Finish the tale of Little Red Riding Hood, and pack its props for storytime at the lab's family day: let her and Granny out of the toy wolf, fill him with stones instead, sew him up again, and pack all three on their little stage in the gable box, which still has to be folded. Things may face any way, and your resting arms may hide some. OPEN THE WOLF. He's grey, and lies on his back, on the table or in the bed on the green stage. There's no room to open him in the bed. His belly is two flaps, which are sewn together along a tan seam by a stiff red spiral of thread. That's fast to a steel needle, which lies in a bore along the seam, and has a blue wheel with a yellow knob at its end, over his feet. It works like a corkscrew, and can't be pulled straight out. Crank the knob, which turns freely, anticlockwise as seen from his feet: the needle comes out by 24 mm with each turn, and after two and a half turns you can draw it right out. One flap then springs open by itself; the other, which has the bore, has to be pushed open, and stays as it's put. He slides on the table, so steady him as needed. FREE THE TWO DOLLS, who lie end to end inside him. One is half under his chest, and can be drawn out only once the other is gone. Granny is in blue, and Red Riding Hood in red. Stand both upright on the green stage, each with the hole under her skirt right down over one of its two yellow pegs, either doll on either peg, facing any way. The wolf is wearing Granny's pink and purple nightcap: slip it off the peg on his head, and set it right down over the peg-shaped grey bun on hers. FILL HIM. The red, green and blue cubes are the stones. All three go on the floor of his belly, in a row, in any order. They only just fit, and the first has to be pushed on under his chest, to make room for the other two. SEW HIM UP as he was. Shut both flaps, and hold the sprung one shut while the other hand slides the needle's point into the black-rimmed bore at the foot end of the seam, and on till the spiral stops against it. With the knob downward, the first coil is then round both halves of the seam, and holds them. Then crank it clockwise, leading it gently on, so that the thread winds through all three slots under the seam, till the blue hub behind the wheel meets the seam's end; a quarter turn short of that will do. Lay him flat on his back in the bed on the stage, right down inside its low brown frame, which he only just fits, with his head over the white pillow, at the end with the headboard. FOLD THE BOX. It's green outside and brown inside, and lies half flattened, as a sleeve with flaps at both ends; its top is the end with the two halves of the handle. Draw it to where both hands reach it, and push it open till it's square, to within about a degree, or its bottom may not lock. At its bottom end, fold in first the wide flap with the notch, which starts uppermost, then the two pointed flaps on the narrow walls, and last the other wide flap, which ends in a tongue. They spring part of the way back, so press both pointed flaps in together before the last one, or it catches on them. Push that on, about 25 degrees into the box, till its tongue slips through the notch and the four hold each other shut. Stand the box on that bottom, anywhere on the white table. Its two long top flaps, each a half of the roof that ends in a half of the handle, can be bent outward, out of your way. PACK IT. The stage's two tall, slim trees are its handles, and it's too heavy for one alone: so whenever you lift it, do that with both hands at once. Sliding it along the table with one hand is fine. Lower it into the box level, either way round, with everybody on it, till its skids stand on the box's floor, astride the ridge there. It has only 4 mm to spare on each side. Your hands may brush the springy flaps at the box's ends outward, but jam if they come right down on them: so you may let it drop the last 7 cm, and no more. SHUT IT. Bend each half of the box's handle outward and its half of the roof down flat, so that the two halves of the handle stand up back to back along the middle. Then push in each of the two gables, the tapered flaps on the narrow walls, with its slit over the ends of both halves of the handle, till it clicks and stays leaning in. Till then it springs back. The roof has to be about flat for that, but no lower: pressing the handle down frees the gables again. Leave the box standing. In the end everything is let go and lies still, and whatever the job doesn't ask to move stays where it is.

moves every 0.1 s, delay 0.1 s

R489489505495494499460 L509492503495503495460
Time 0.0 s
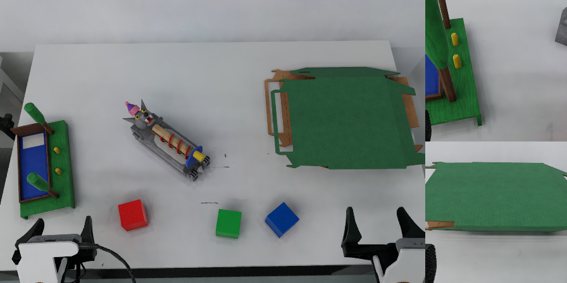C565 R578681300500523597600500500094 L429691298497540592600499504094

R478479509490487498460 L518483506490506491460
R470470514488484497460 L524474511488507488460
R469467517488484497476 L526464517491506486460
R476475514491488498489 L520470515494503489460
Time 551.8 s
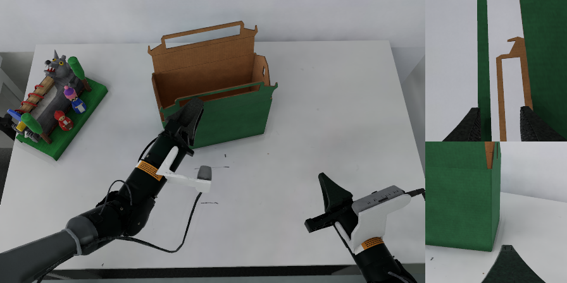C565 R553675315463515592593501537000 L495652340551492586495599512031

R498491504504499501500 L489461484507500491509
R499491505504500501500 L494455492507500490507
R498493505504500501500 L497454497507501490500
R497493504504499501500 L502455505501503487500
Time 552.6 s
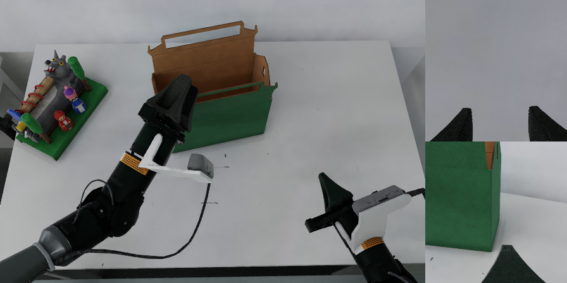C565 R553675315463515592593501537000 L493627338550476583523596515040

R498493505504500501500 L511496528480508485500
R498492505504500501500 L509501529479506486500
R498491504504500501500 L507503530478505486500
R493478510506499502500 L503502526481503488500
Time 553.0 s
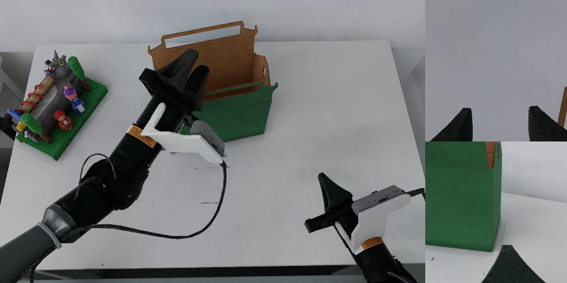C565 R553675315463515592593501538000 L497625347552484584540591492040

R487466515507497503500 L500500523484502489500
R484455520508497504500 L499498520486501490500
R486461517507497503500 L498497515490500493500
R484461516506496503500 L496496515490499493500
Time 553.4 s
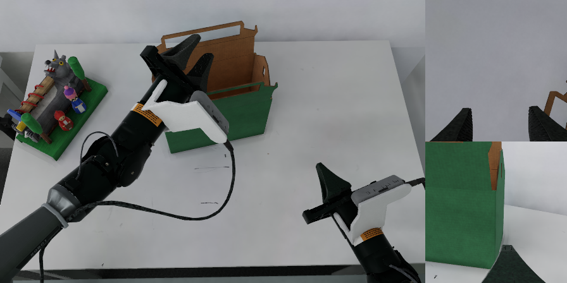C565 R550668319461511591592501539000 L498626354552494585550583475040

R482459518506496503500 L494495516490499492500
R479454520506495503500 L493494518489498490500
R483462517506496503500 L494493514491498492500
R481466519504496502500 L493494514491498492500
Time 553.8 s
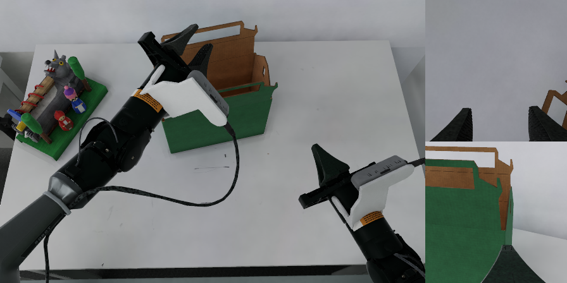C565 R546656323458506590591502542000 L497626359551500586556576467040

R477466521502496501500 L492495515490498491500
R473462524501495501500 L491495517488497490500
R478468521501496501500 L492495513491497493500
R477469521500496501500 L490496513491496493500
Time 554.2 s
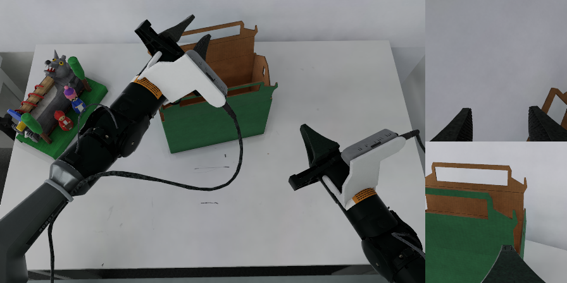C565 R540648328454509588589503546000 L496627364549506587563567460040

R473470523499495500500 L488497514490496493500
R469467526498495499500 L486498516488495491500
R474472521499496499500 L487497512490496492500
R473474522498497498500 L486496512491495492500
